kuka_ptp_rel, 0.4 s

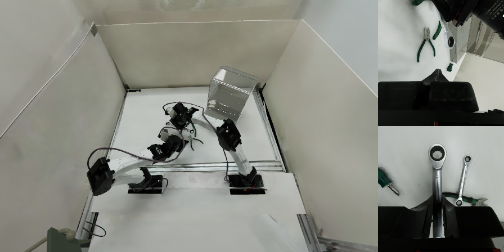R joints 47 131 112 -37 -10 -11, 351 118 72, 23 52 -82, 89 -46 -4, 17. L joints -56 62 32 -12 -23 -98, 210 58 128, 72 -35 -60, 44 -44 78, 0. Camera -182 20 954, 52 2 -85, 0 -100 -2

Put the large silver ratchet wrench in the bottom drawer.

R: PTP_REL {A1 0.04, A2 -0.11, A3 -0.18, A4 0.30, A5 0.06, A6 0.06}
R: GRIP(0.0)
